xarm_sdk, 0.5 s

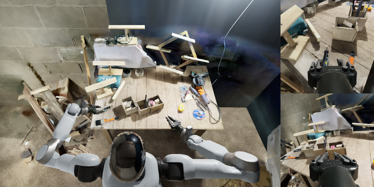R 427 -266 189, 80 52 -30, 47 -86 -21, 21. L 559 309 85, 43 -53 -73, -79 -62 -2, 53. Camera -146 -48 1369, 56 0 -83, 0 -100 0
right.set_servo_cartesian([427.3, -265.9, 189.4, -144.6, -68.5, -4.5])
right.set_gripper_position(172)
left.set_servo_cartesian([558.5, 308.8, 85.1, -178.5, -43.4, -52.9])
left.set_gripper_position(442)

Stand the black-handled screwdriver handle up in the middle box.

right.set_servo_cartesian([426.7, -270.5, 189.9, -146.1, -67.6, -2.4])
right.set_gripper_position(174)
left.set_servo_cartesian([575.0, 311.0, 58.3, -179.7, -42.0, -54.5])
left.set_gripper_position(437)
